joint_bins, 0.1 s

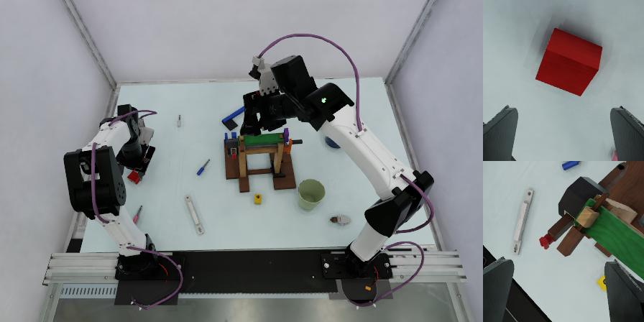R joints 37 96 108 -55 -18 15, 298 -3 306, 38 66 -64, 59 -71 -38, 57. L joints 9 103 70 -51 -12 22, 299 400 53, 7 21 -98, -21 -95 -22, 59. Camera -185 7 961, 50 2 -87, 0 -100 -3

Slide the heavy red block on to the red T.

128 128 128 128 128 128 174 130 134 132 124 135 140 178
